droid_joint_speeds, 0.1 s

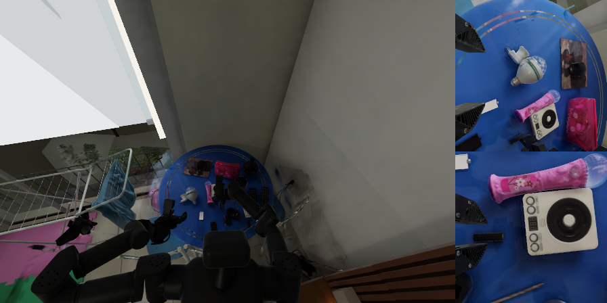R joints -57 -4 56 -61 -128 48 -88, 481 34 65, 10 1 -99, 4 -100 0, 27. L joints -55 107 -66 -155 114 23 43, 340 269 226, 64 -11 -76, -17 -99 0, 69. Camera -54 -2 1260, 65 0 -76, 2 -100 2

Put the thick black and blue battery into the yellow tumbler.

[-0.18, -0.05, 0.68, 0.29, -0.09, -0.25, 0.70, 0.75, 0.00, 0.00, 0.00, 0.00, 0.00, 0.00, 0.00, 0.36]
